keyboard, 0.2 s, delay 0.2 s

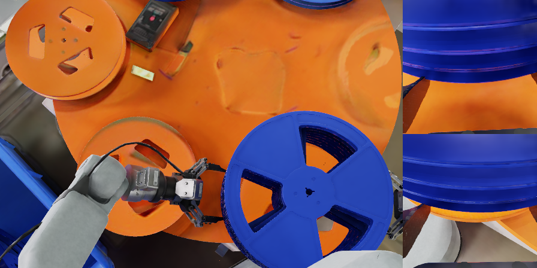R 356 1155 105, -80 59 4, 6 1 100, 100. L 61 1150 126, 86 51 -5, -6 0 -100, 100. Camera 1206, 0 97 23, 100 0 0

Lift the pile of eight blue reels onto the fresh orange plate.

R> a40 r1 w16 q4 L> a40 s3 q4
